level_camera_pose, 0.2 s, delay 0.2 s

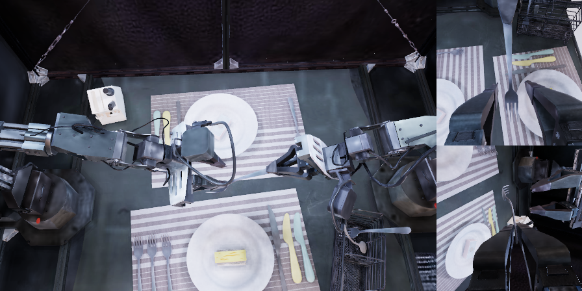R 93 649 255, -84 54 -3, -54 -84 -3, 2. L -7 663 252, 80 60 3, 3 0 -100, 32. Camera 933, -2 90 43, 100 2 0
R523662314416554497446416497002 L498666313580560503503500400032

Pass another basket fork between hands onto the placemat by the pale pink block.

R522664314416554498446416498000 L499666313580560503503500400033
